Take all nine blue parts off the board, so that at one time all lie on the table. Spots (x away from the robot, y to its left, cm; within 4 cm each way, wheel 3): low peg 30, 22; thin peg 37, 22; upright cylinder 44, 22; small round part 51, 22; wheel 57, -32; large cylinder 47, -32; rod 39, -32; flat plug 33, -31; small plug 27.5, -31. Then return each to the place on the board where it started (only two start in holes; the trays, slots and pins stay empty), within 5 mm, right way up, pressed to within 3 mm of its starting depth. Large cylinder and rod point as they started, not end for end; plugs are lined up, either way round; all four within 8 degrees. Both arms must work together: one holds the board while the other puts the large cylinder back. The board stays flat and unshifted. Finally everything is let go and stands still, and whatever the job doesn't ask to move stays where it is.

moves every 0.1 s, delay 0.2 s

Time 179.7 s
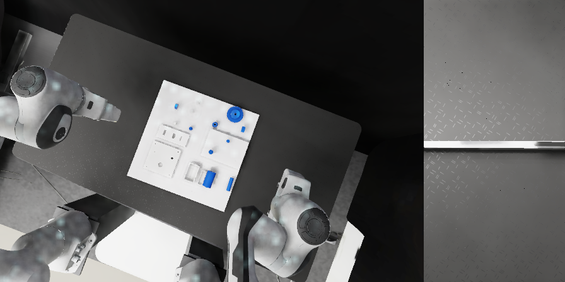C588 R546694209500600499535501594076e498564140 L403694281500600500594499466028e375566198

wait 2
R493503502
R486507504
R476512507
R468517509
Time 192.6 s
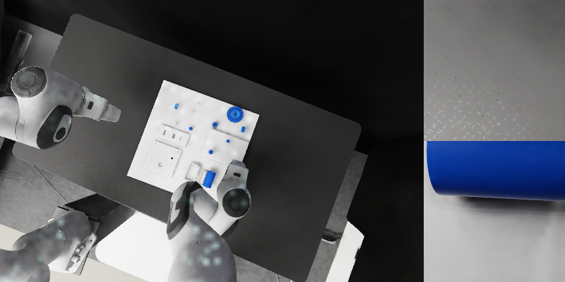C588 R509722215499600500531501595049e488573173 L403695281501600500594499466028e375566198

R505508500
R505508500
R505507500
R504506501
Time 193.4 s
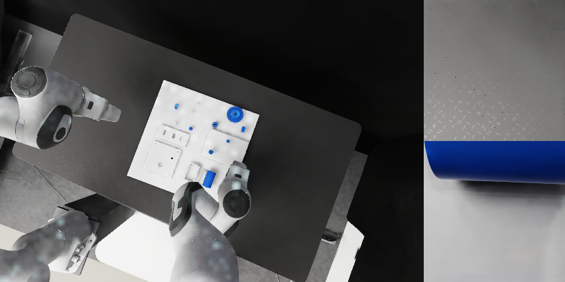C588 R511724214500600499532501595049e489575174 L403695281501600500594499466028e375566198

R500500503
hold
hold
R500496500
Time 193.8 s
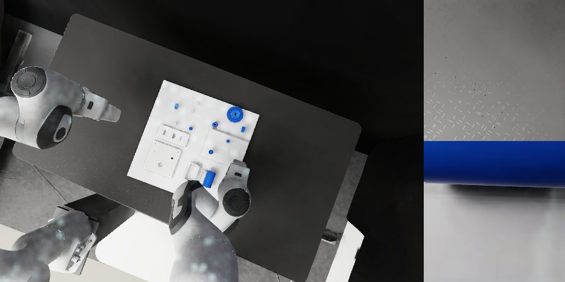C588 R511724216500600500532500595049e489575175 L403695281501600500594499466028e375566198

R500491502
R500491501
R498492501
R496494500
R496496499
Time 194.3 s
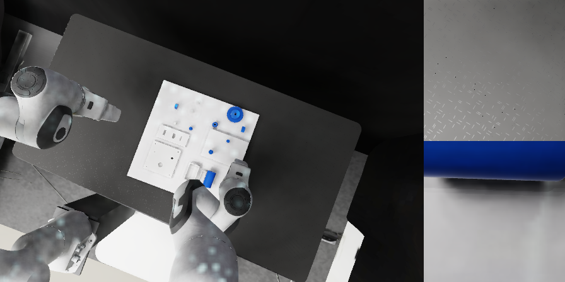C588 R512724216501600500533500594049e489575175 L403695281501600500594499466028e375566198

R496496499
R496496499
R496496499
R496496499
R496496499
R496496499
R497497500
R498499500
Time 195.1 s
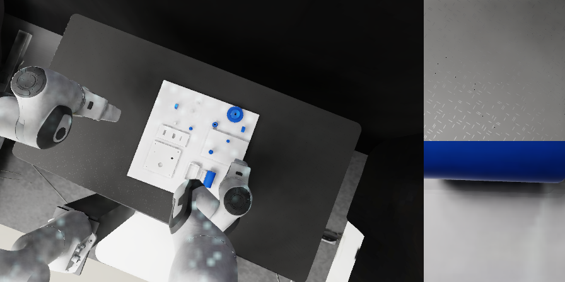C588 R512724216501600500533500595049e488575175 L403695281501600500594499466028e375566198

R499500500
R499501500
hold
hold
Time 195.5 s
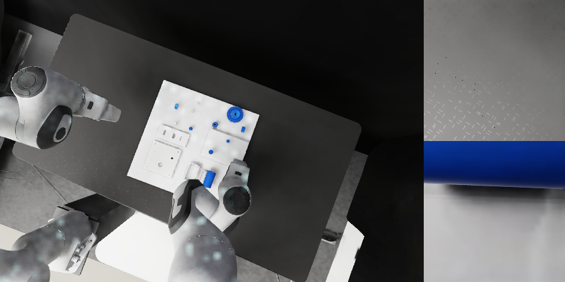C588 R511724216500600499532500595049e488575175 L403695281501600500594499466028e375566198

hold
R502501499
R502501499
R502500499
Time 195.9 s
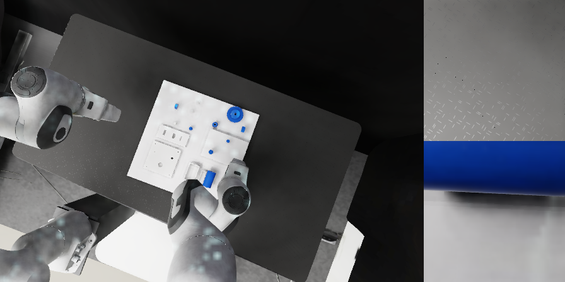C588 R510724216500600499531501595049e488575175 L403695281501600500594499466028e375566198

hold
hold
hold
R501496499
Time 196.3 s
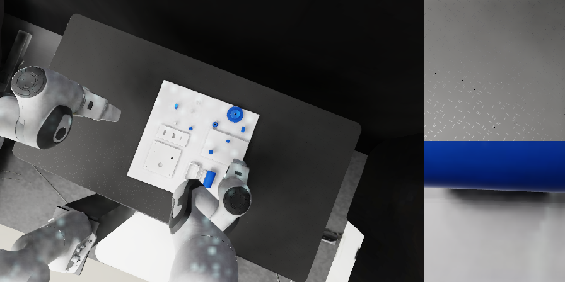C588 R511724216499600500532501595049e489575175 L403695281501600500594499466028e375566198

R501491499
R501491499
R500492499
R497495498
R495498497
R495498497
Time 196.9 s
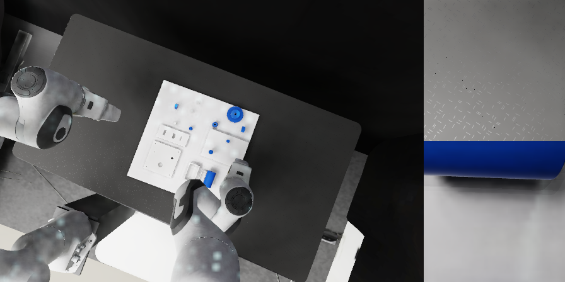C588 R512723216500600500532500595049e489575174 L403695281501600500594499466028e375566198

R495498497
R495498497
R495498497
R495498497
R495498497
R495500497
R497501498
R499502498
R500503499
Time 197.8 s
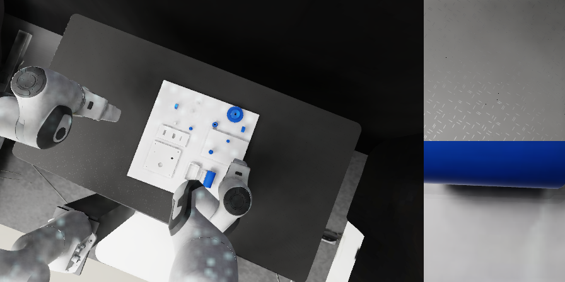C588 R511723216500600500532500595049e489574174 L403695281501600500594499466028e375566198

R500503499
R501503500
R502503500
R503502500
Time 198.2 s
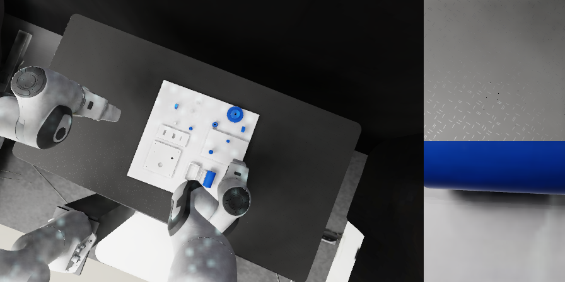C588 R510724216500600500531500595049e488574174 L403695281501600500594499466028e375566198

R503502500
R503502500
R503502500
R503502500
R502502500
R501502501
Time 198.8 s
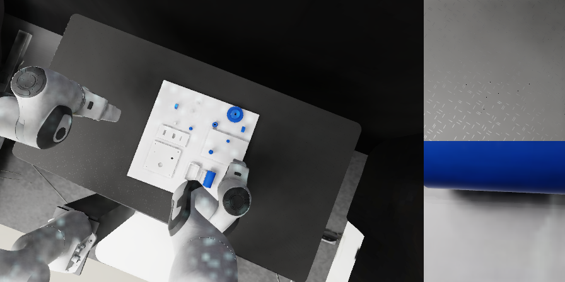C588 R510724216500600500532501595049e489574174 L403695281501600500594499466028e375566198

R501502501
R501502501
R501502501
R501502500
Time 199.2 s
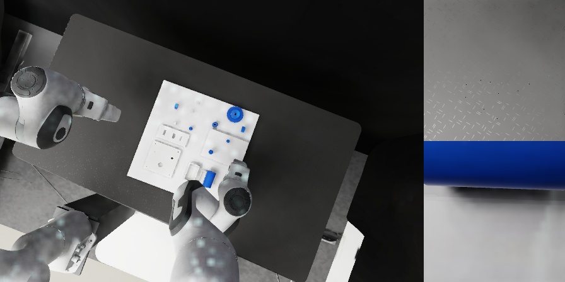C588 R511724216499600500532500595049e489575174 L403695281501600500594499466028e375566198

R501502500
R500502500
hold
hold
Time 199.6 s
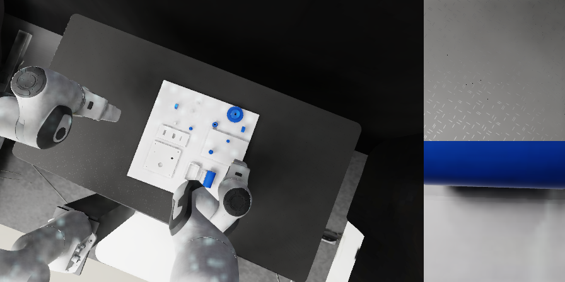C588 R511724216500600500533500594049e489575174 L403695281501600500594499466028e375566198

hold
hold
hold
R500500502500500500528
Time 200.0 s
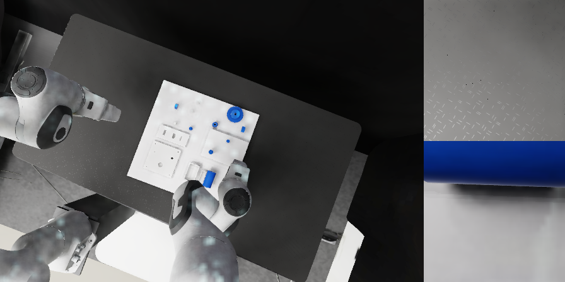C588 R511724215500600500532500595049e489575175 L403695281501600500594499466028e375566198

R500500502500500500528
R500500502500500500527
R500500501500500500508
hold
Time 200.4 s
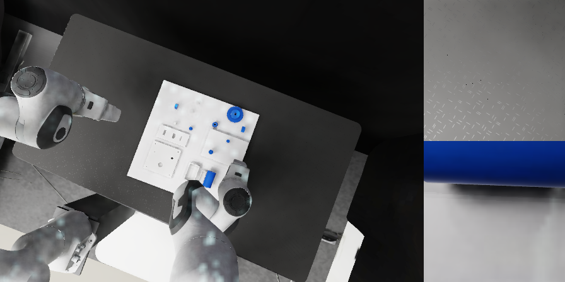C588 R511724216500600500532500595073e489575175 L403695281501600500594499466028e375566198

hold
hold
hold
hold
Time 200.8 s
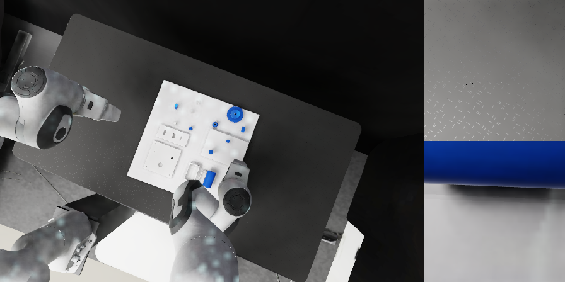C588 R511724216500600500532500595075e489575175 L403695281501600500594499466028e375566198

R500492497
R499484494
R498470495499501501500
R494457495500502502500
R486448501500510503500
R477445504501518504500
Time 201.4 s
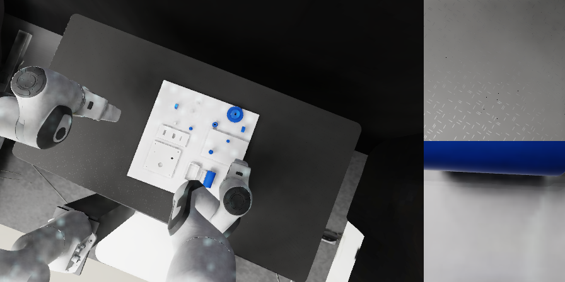C588 R513722216502600499531500595075e487574173 L403695281501600500594499466028e375566198

R467454510501523505500
R463464514501525505500
R463477519500525504500
R466486524499525502500
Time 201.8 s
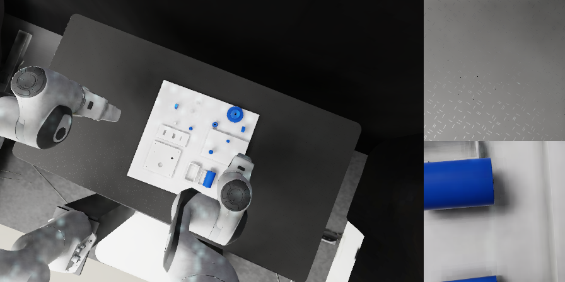C588 R511710222503600500543499590075e486568161 L403694281500600500594499466028e375566198

R469492529498525501500
R469496532498525501500
R471500533497526500500
R472504534497526500500
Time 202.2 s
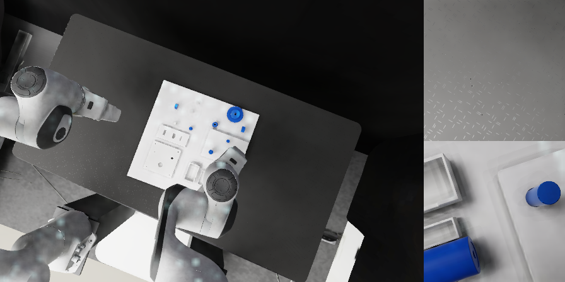C588 R499704231499600502566499575075e484567158 L403694281500600500594499466028e375566198

R472506535496527499500
R472506536496527500500
R473505536497527500500
R473504537497527500500
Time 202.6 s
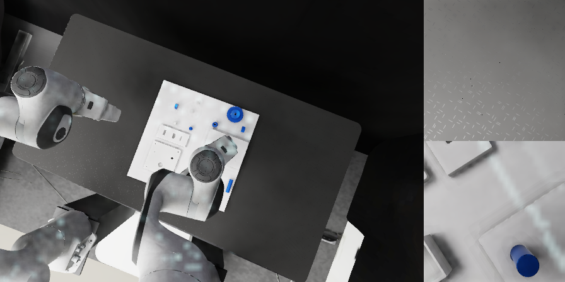C588 R490703242499600502582499557075e479569163 L403694281500600500594499466028e375566198

R474504536497527500500
R474503536497527500500
R474503537497527500466
R474503537497528500466
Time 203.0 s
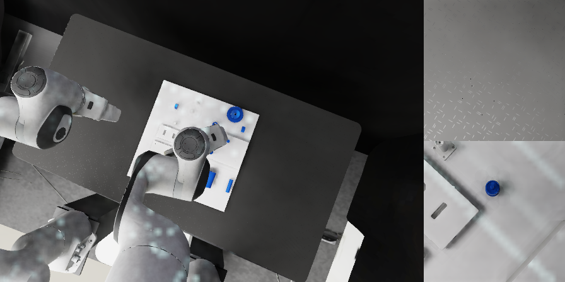C588 R482704254499600502594500535075e472573170 L403694281500600500594499466028e375566198

R474503538497528500480
R475503538497528500500
R476503537497527500508
R480502534497525499500
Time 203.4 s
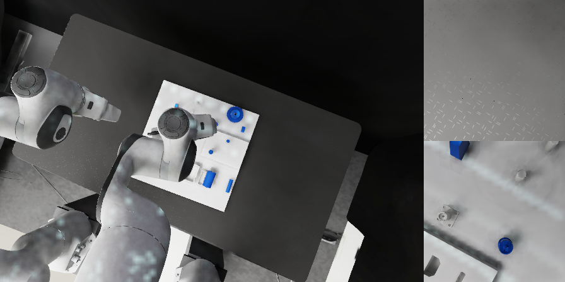C588 R473704265499600502599501511037e466578175 L403694281500600500594499466028e375566198

R486502527497521499500e492516516
R490501523498518499500e495513514
R493500519498516500500
R496499516498514500500
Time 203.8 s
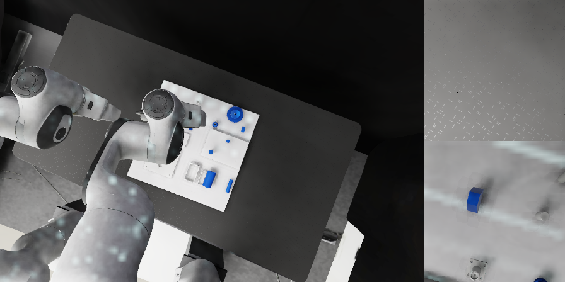C588 R465705275499600502600501490039e460583180 L403694281500600500594499466028e375566198

R498498513497513500500
R499498511497512500500
R501498508497510501500
R501498507498509501500
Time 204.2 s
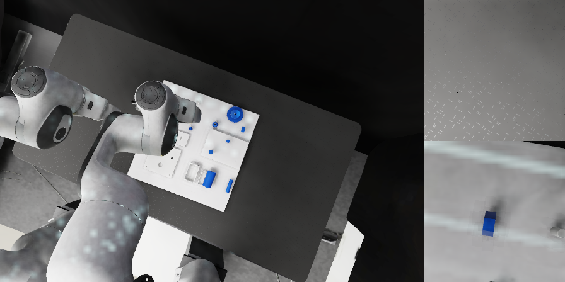C588 R462705280500600502598500480039e458586182 L403694281500600500594499466028e375566198

R501498507498509501500
R501497507498510500500
R501497506498509500500
R502497504498508500500
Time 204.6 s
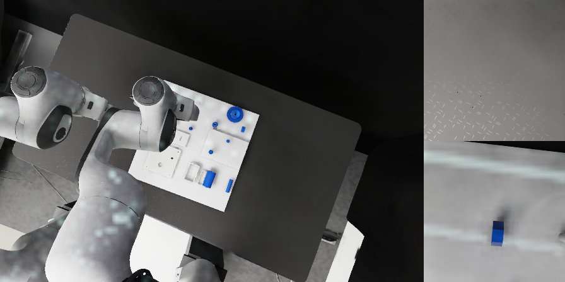C588 R460705282500600502597501475039e457588184 L403694281500600500594499466028e375566198

R504498502498506500500
R505498500497506500500
R505497499497505500500
R505497499498505501500
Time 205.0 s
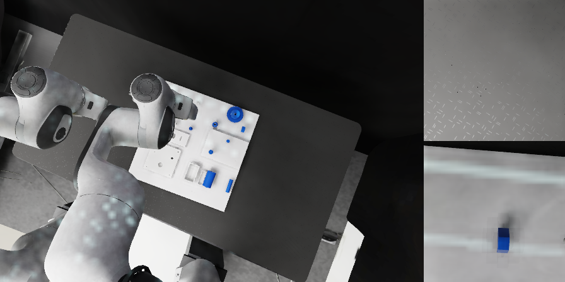C588 R459705284500600502596501473039e457589184 L403694281500600500594499466028e375566198

R506496500498505500500
R506497500498504500500
R506497500499503500500
R505497500
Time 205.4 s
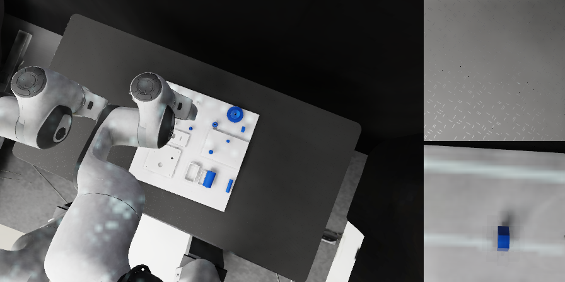C588 R459705283500600501595500470039e457589185 L403694281500600500594499466028e375566198

R503498500
R501498499
R500498498
R499498498
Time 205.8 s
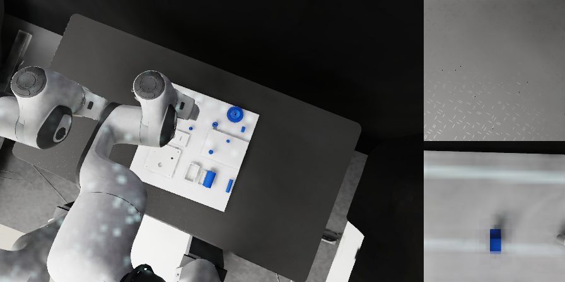C588 R461705284499600500595501468039e458589185 L403694281500600500594499466028e375566198

R499498498
R499498498
R499498498
R499498498
R499498498
R499498499
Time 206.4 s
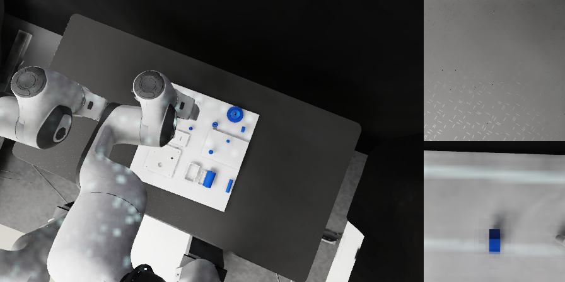C588 R461705284500600500595500468039e458589185 L403694281500600500594499466028e375566198

R500499498
hold
R501500498
R501501498
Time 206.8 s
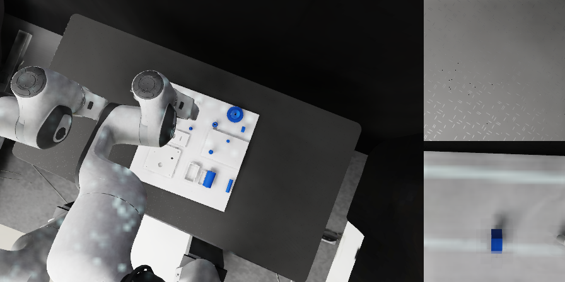C588 R460704284500600500595500468039e458589185 L403694281500600500594499466028e375566198

R501501498
R501501498
R502506504
R503511509
R505521517
R507531525
R507540527
R505546527
R502539523
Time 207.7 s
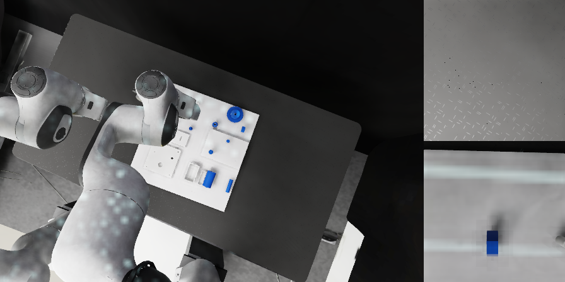C588 R462707284500600499594500467039e458590187 L403694281500600500594499466028e375566198

R499537520
R498533517502499502500
R497526516503499502500
R499522514503499502500
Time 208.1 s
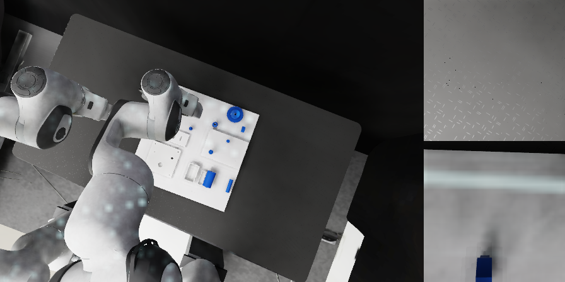C588 R463715287501600497594498467039e458596192 L403694281500600500594499466028e375566198

R500519512503499502500
R500516512503499502500
R499514512503499502500
R499512513503498502500
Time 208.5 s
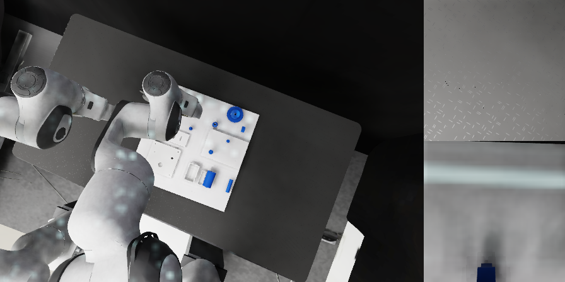C588 R463720287502600497594498467039e457599193 L403694281500600500594499466028e375566198

R499512513503498502500
R499512513503498502500
R500512513503498502500
R500511511503499502500
R500509509
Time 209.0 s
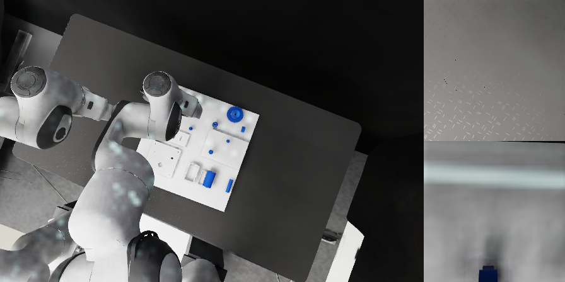C588 R463721287501600498594498467039e457600194 L403694281500600500594499466028e375566198

R500505505501500501462
R499500502500500500462
R499497500500500500477
R499496499500500500492
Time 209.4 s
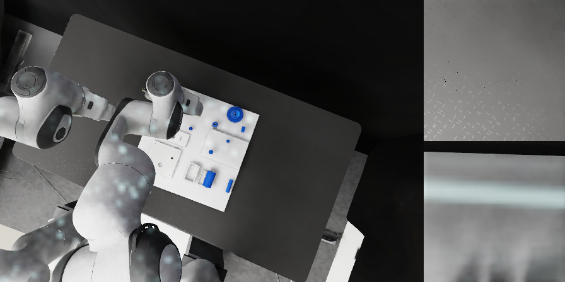C588 R463724290500600500595500468016e457603196 L403694281500600500594499466028e375566198

R500496498500500500493
R500497497500500500493
R500495497
R500493497
R498491497
R497489498
R496491498
R495493497
